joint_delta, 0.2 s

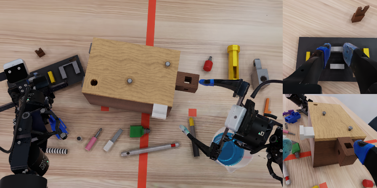R joints 10 40 -37 61 -5 37 52, 279 -93 146, 39 91 -14, 92 -37 15, 95. L joints -8 -10 -2 57 -19 15 14, 349 283 27, 68 32 -66, 43 -90 0, 20. Camera 128 1 819, 24 1 -97, 6 -100 0

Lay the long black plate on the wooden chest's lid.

L528490502577506516540480
